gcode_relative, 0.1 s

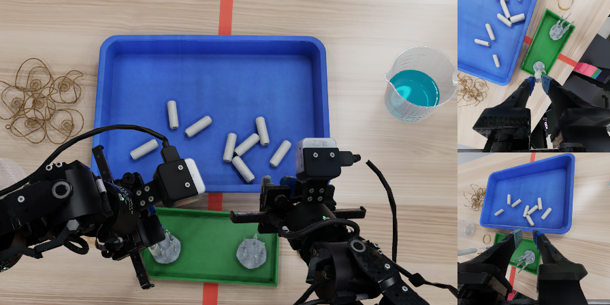R 285 -81 106, 64 34 -69, 17 -94 -31, 18. L 217 64 132, 13 -28 -95, -90 -43 1, 12. Camera 53 -39 900, 32 2 -95, 7 -100 0

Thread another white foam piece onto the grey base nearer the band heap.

T1 G91 G1 X4.7 Y-1.6 Z-2.9 A-0.4 B3.3 C-2.3 S19.0
T2 G91 G1 X0.4 Y1.3 Z0.5 A0.0 B0.0 C0.4 S7.0
